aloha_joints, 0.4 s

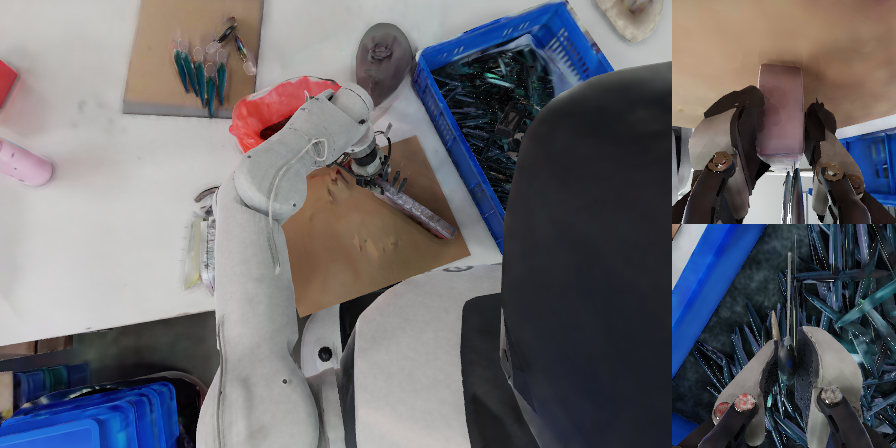R joints -66 -20 62 -110 -26 -20 63, 391 -306 135, 28 29 -92, 76 -65 3, 10. L joints 3 -90 37 -45 -102 54 -36, 391 -6 45, -36 -31 -88, 69 -72 -3, 22. Camera 107 151 950, 22 -4 -98, -16 -99 0
[0.061, -1.570, 0.647, -0.780, -1.781, 0.950, -0.633, 0.18, -1.150, -0.350, 1.075, -1.915, -0.462, -0.358, 1.102, 0.08]

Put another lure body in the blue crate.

[0.061, -1.569, 0.647, -0.780, -1.781, 0.950, -0.633, 0.09, -0.946, -0.636, 0.896, -1.617, -0.623, -0.450, 1.389, 0.00]
